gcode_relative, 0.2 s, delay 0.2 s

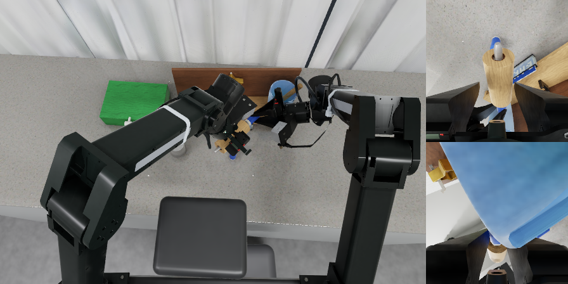R 442 -120 128, 8 92 -38, -40 -32 -86, 20. L 371 -45 153, 16 -30 -94, 75 65 -8, 50. Camera 90 -10 814, 37 2 -93, 0 -100 -2

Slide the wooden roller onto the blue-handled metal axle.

T1 G91 G1 X0.0 Y0.0 Z0.0 A-0.1 B-0.2 C0.1 S4.6
T2 G91 G1 X-6.0 Y7.0 Z26.4 A-3.0 B-1.7 C0.3 S50.4
